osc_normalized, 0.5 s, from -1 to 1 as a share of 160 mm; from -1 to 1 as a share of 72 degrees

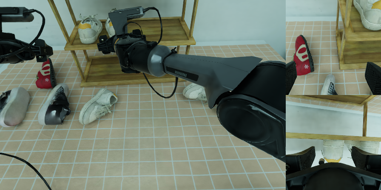R 524 55 220, 92 23 -31, -25 97 -3, 77. L 418 287 247, 84 -2 -54, -3 -100 -1, 87. Camera 6 -25 496, 68 1 -73, -1 -100 -2

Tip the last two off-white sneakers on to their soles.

[-0.011, 0.005, 0.006, -0.008, 0.003, 0.009, -0.55, 0.002, 0.005, 0.004, 0.000, -0.001, 0.000, -0.74]
